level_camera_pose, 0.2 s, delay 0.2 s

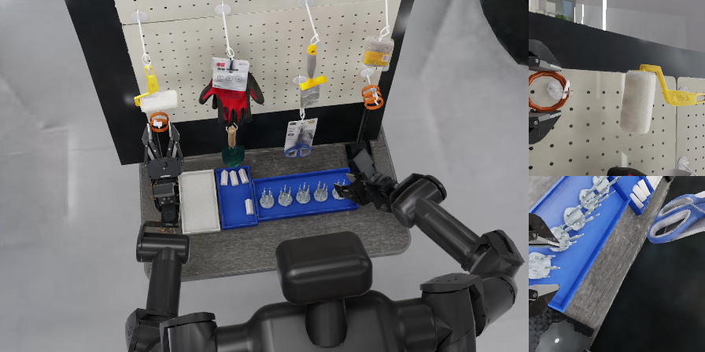R 224 1671 837, -48 71 52, 74 0 68, 44. L -252 1378 841, -12 -51 85, 99 0 14, 44. Camera 1761, 0 89 46, 100 0 0
R556918459452571552574500568044 L437845460488449585599500514044

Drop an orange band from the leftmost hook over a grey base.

R561907456452566558576499564061 L438840452490456589599502512000
